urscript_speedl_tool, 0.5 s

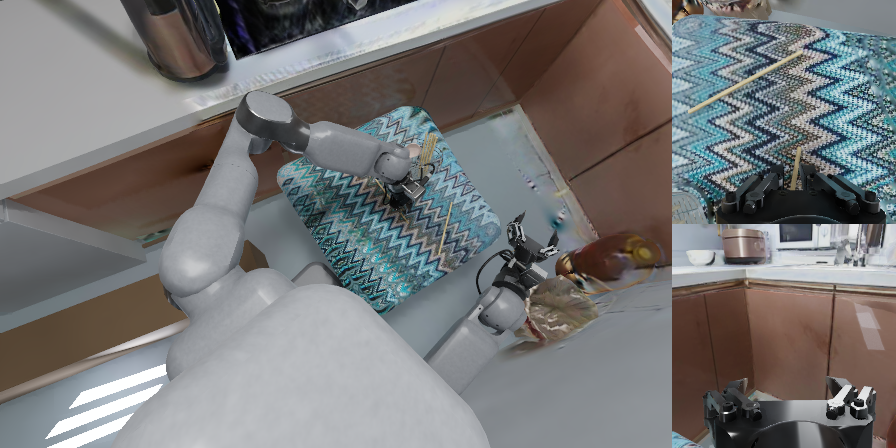R 540 874 247, 57 27 77, 80 0 -59, 88. L 237 1091 341, 31 94 -16, -71 11 -69, 16. Camera 1148, 0 96 26, 100 0 0

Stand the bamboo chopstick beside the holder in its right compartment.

speedl(in_tool([0.000, 0.000, 0.000, 0.00, 0.00, 0.00]), a=5) # right
rq_move(0) # right
speedl(in_tool([0.000, 0.006, 0.027, -0.23, -0.17, 0.21]), a=5) # left
rq_move(205) # left
